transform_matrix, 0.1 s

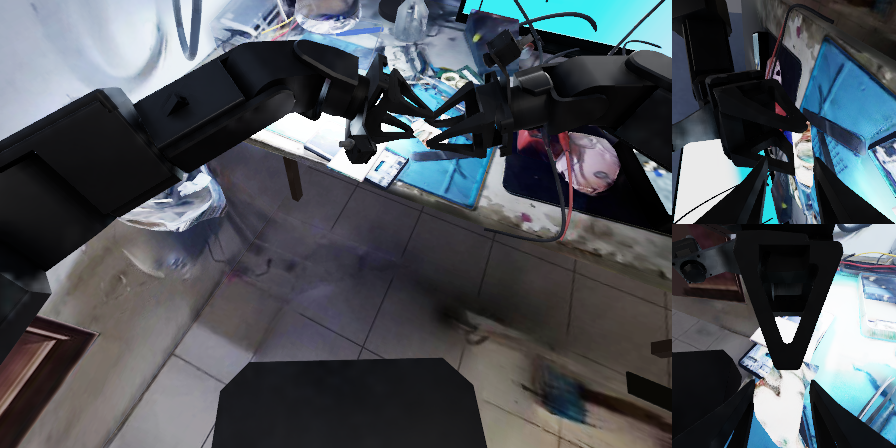R 548 -123 68, 6 91 -41, 100 -7 -1, 41. L 553 -97 82, -7 -93 -37, 2 37 -93, 35. Base. Camera 219 23 374, 51 -1 -86, -2 -100 0
right matrix: 0.038 0.998 0.058 0.548 0.406 -0.068 0.911 -0.123 0.913 -0.011 -0.407 0.068; gripper: 0.041
left matrix: -0.997 0.015 -0.074 0.553 0.075 0.369 -0.926 -0.097 0.013 -0.929 -0.370 0.082; gripper: 0.035
base: 0.000 0.000 0.000

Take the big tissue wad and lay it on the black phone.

right matrix: 0.037 0.997 0.068 0.550 0.404 -0.077 0.911 -0.127 0.914 -0.006 -0.406 0.070; gripper: 0.038
left matrix: -0.998 0.016 -0.069 0.555 0.070 0.371 -0.926 -0.101 0.011 -0.928 -0.371 0.080
